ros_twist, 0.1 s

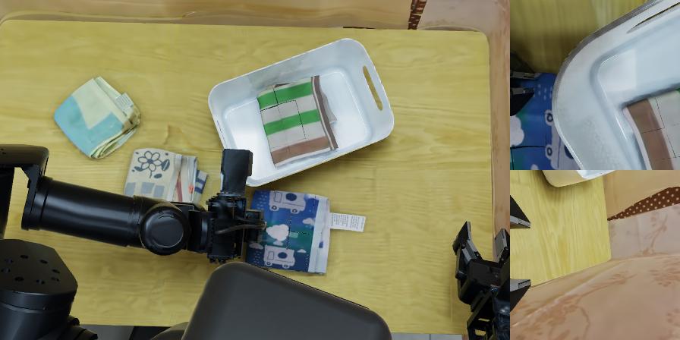R 330 -286 186, 81 14 -58, 16 -99 -1, 51. L 225 75 30, 19 -17 -97, 24 -95 21, 10. Camera 149 39 1168, 15 6 -99, 36 -93 0

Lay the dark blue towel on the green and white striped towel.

right_twist: {linear: {x: 0.000, y: 0.000, z: 0.000}, angular: {x: 0.00, y: 0.00, z: 0.00}}
right_gripper: {position: 0.050}
left_twist: {linear: {x: 0.004, y: -0.006, z: 0.009}, angular: {x: -0.02, y: -0.01, z: 0.00}}
left_gripper: {position: 0.000}
